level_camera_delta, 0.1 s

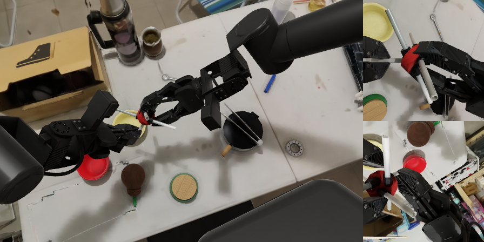R -91 614 220, -82 51 -25, -57 -74 36, 48. L -125 648 179, 49 81 33, 67 -10 -74, 7. Camera 862, 0 95 31, 100 0 0

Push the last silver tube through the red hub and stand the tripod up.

R500500500500500500455 L500500500500500500523
